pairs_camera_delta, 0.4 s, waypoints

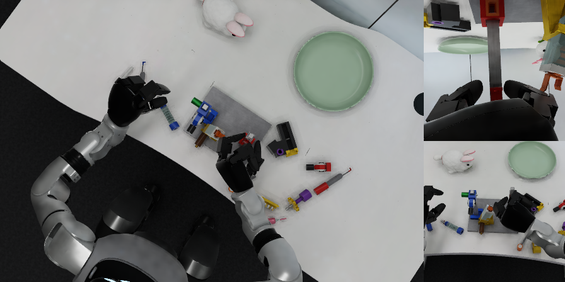R 86 -5 1267, 48 -80 37, -85 -52 -1, 28, tips -10 56 134, -11 92 132, -47 33 64. L -107 -105 1253, 84 -32 44, 26 -47 -84, 29, tips 6 62 125, 8 99 131, 44 39 55. Camera 1392, 0 -7 -100

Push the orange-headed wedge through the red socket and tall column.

R: position x=+1 y=-3 z=-7 rotation rx=+1.4 ry=+0.0 rz=+0.3 grip=+7 thumb thumb_x=+0 thumb_y=+0 thumb_z=+0 index index_x=+0 index_y=-1 index_z=+0 middle middle_x=+0 middle_y=+0 middle_z=+0 | L: position x=+0 y=+0 z=+0 grip=+5 thumb thumb_x=+0 thumb_y=+0 thumb_z=+0 index index_x=+0 index_y=+0 index_z=+0
